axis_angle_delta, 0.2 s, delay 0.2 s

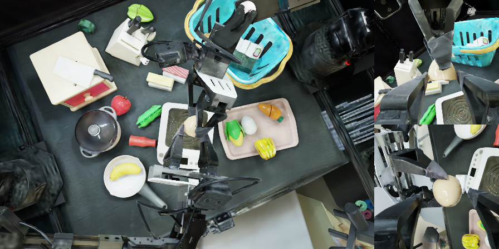R -56 -18 240, -53 62 -58, 66 -13 -74, 61. L -70 -7 231, 84 -51 -18, -54 -76 -35, 39. Camera -105 26 714, 11 -6 -99, -40 -92 1

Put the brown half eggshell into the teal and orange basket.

right position: -0.6 0.9 -1.1; rotation: -0.94 0.14 0.32 0.4
left position: 0.0 0.0 0.0; gripper: 0.0
